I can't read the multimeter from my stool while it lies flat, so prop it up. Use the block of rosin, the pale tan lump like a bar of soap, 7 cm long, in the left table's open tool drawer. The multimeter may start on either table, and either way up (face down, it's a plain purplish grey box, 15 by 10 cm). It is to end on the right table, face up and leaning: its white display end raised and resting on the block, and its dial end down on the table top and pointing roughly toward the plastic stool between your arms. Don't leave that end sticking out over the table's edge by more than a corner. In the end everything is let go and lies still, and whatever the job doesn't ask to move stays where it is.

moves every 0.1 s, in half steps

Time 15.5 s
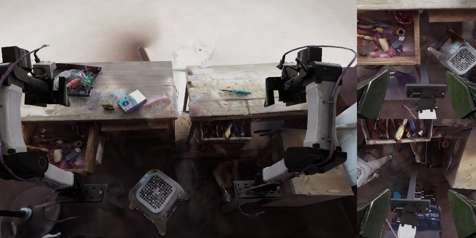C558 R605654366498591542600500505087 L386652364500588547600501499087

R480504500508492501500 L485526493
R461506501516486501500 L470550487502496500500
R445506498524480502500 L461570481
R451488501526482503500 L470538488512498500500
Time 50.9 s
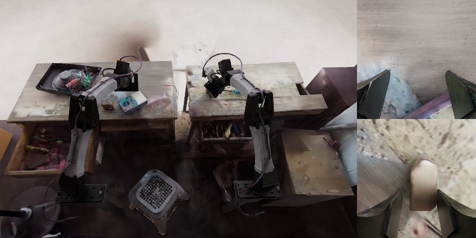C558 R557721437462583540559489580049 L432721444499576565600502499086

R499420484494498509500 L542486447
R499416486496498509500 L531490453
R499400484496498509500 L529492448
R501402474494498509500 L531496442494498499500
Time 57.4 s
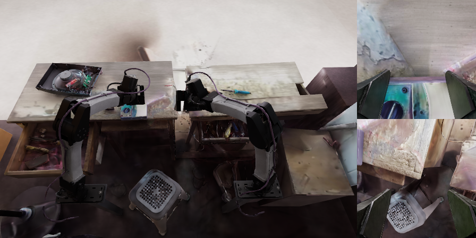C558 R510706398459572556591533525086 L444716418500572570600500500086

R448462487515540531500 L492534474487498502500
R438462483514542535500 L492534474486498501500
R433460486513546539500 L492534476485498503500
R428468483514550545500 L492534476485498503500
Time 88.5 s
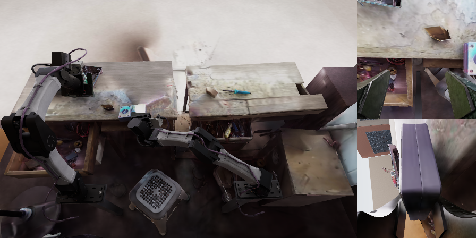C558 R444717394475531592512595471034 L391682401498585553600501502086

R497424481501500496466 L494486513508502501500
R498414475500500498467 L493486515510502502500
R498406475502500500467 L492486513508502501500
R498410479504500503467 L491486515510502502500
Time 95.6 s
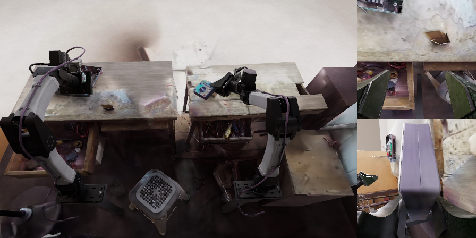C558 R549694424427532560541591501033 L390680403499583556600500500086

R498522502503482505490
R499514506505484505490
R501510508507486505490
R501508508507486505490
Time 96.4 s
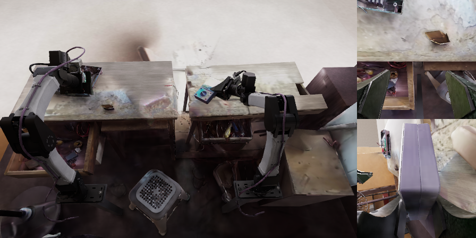C558 R551701424426535557542591499033 L390680403499583556600500500086

R494486509513486506490
R492486511511488506490
R492486511511488506490
R492486511511488508490
R492486511511488508490
R492486511511488508490
R492486511511488508490
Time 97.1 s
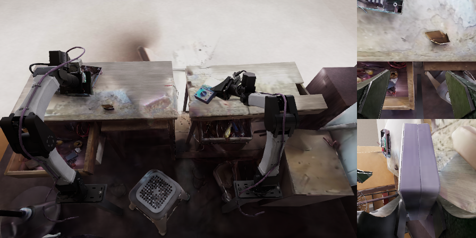C558 R551701424425534557542591500033 L390680403499583556600500500086

R494488511511488508490
R495488507509490506490
R495488505507492505490
R495488505507492505490
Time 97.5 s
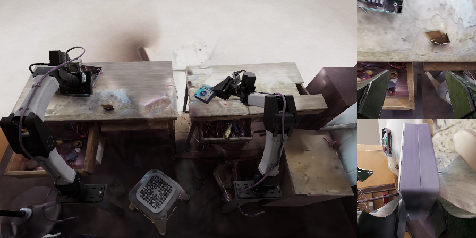C558 R551701424424533557541591503033 L390680403499583556600500500086

R495488505507492505490
R495488505507492505490
R495488505507492505490
R495488503507492505490
R495490503507492505490
R495490503505492505490
R495490503505492505490
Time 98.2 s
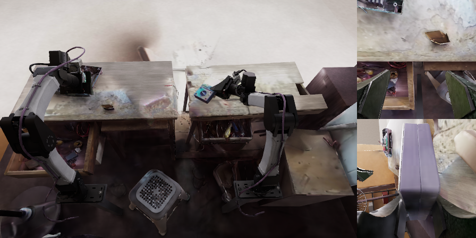C558 R551700425424532557541591503033 L390680403499583556600500500086

R495490503505492505490
R495490503505492505490
R495490503505492505490
R495490503505492505490
R495490503505492505490
R495492503506494503490
R498496502504496503490
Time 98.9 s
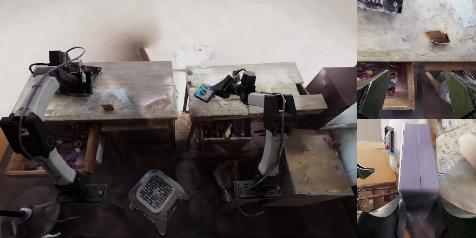C558 R550699425422530555540592506033 L390680403499583556600500500086

hold
hold
hold
hold
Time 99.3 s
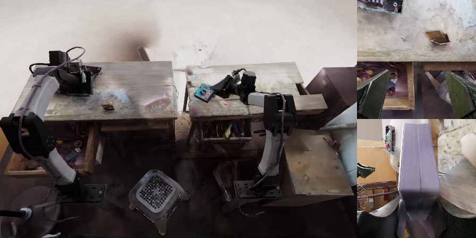C558 R550699425422529555539592507033 L390680403499583556600500500086

hold
hold
hold
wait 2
R499516504
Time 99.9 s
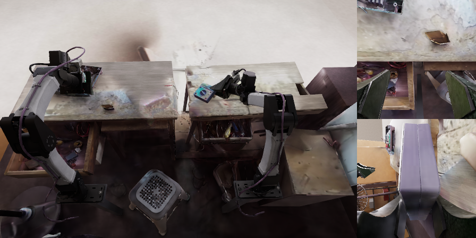C558 R550699425422529555539592507033 L390680403500583556600500500086

R501536508
R501550508
R501554506
R499534504
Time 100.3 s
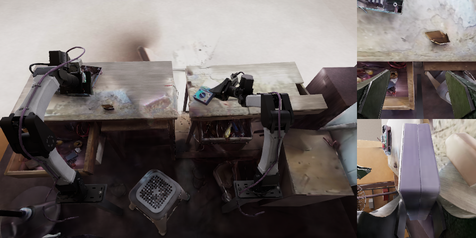C558 R550707426422530554539592506033 L390680403500583556600500500086

R500522502
R500518500
R500516498
R501516496
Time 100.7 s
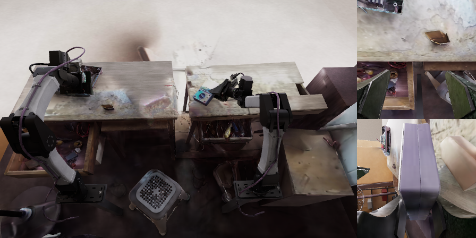C558 R550709427422529555539592508033 L390680403500583556600500500086

R499512494
R499510494496500499514
R499510494
R499510494
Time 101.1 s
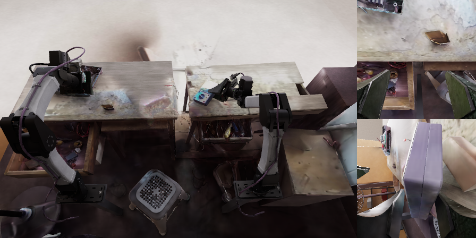C558 R550709427421528555539592509046 L390680403500583556600500500086

R501512494496500499488
R501512494494500499487
R501512494494500499491
R501512494494500499495
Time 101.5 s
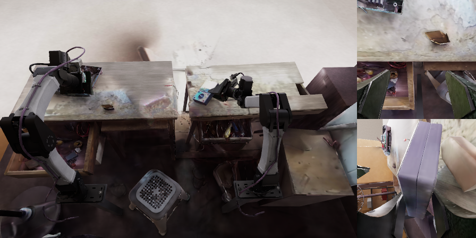C558 R550709427421528555539592509038 L390680403500583556600500500086

R501512494494500499495
R501512494494500499495
R501516494494500499514
R501516496
R501520496494502499510
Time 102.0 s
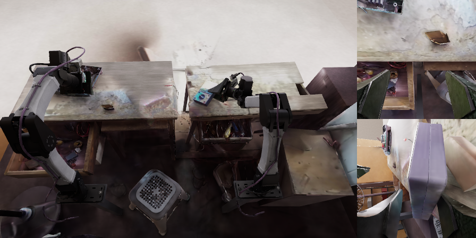C558 R550709427421528555539592509051 L390680403500583556600500500086

R500520498
R500522498496502499509
R500522500496502499509
R500522500496502499514
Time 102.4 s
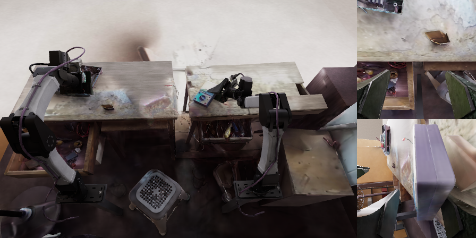C558 R550710427421528555539592508061 L390680403500583556600500500086

R500522502496502499509
R500520502498502500515
R500520502498502500510
R499518504498502500514
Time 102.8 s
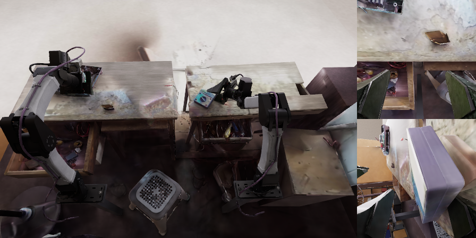C558 R550711427421528554539592508079 L390680403500583556600500500086

R499518504498502500509
R500518502496502499506
R500516502
R500512500
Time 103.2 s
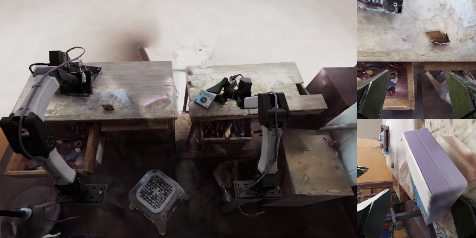C558 R550712427421528554539592508086 L390680403500583556600500500086

R500512500
R500512500
R500512500
R500512500
R500512500
R500510500
R500508500
R500506500
R500506502
R500508500
R500506500
R500508500
R500508500
R500506500
R500506500
R500506500
R500508500
R500508500
R500506500
R500506500
R500506500
R500506500
R500508500
R500508500
R511508494
R523510486
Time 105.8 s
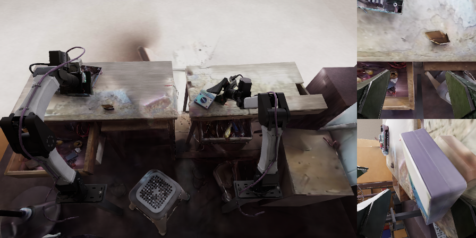C558 R550713428421529554539592508086 L390680403500583556600500500086

R532510477
R540512469
R541508463
R538494460
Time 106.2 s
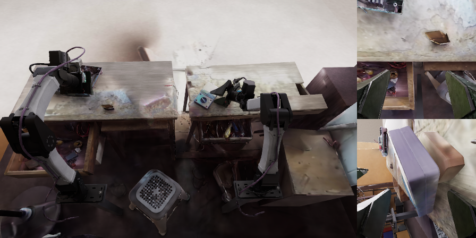C558 R556715426422529555538592505086 L390680403500583556600500500086

R550464450505496497500
R563438442
R572408436503496496500
R573388432504494499500
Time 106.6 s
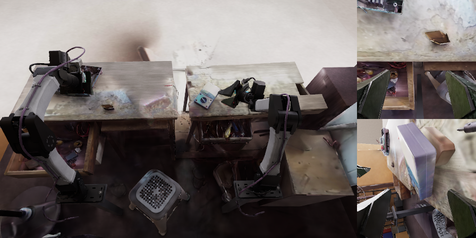C558 R567708421424529558539592506086 L390680403500583556600500500086

R543418439502492498500
R516462446496490499500
R494500454490490500500
R489514459487492502500
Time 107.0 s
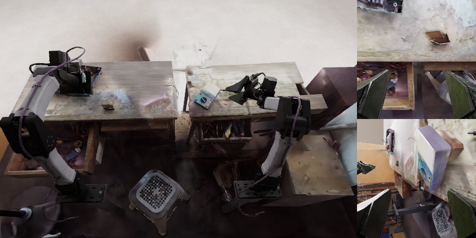C558 R573699419424527559539592509086 L390680403500583556600500500086

R488510463490492500500
R489506468492492501500
R489504470492494501500
R491502472494494501500
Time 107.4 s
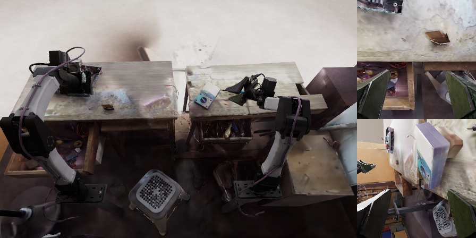C558 R573700418423528558539592508086 L390680403500583556600500500086

R491502472494494499500
R491502472494494499500
R491502472494494499500
R490500474496494501500
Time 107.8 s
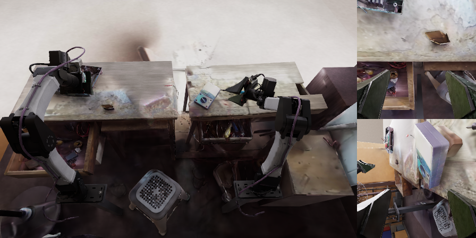C558 R573700418423528557539592507086 L390680403500583556600500500086

R492500474496494501500
R490500474496494501500
R490500474496494499500
R490500474496494499500
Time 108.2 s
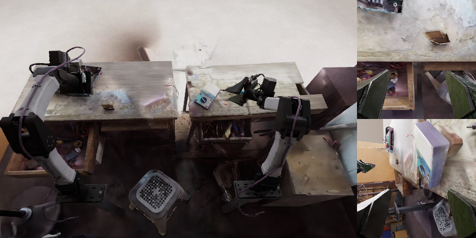C558 R573700418423528557539592507086 L390680403500583556600500500086

R492500474496496499500
R492500474496496501500
R492500474496496501500
R490500474496494501500
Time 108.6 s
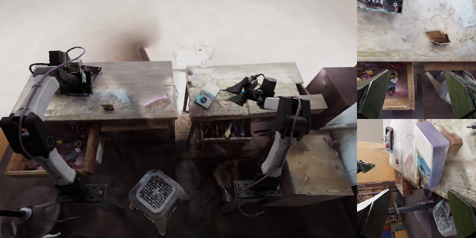C558 R573700417423528557539592507086 L390680403500583556600500500086

R490500474496494499500
R490498474496494499500
R492500474496496499500
R492500474496496501500
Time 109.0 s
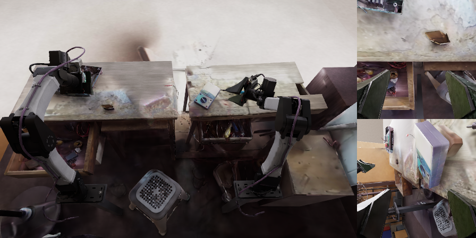C558 R573700417423528557539592507086 L390680403500583556600500500086

R492500474496496501500
R492498474496496499500
R490498474496494499500
R490498476496494501500
R492498476496496499500
R492498476496496499500
R492498476496496501500
R492498476496496501500
R492498476496496499500
R492498476496496499500
R492498476496496501500
done
